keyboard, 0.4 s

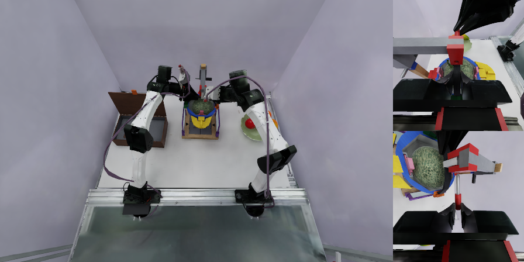R 137 624 584, -48 60 64, 3 -72 69, 16. L 9 662 596, 99 16 -2, -2 1 -100, 18. Camera 973, 1 87 50, 100 -2 0

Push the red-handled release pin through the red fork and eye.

R> a6 f1 w2 x16 L> x18
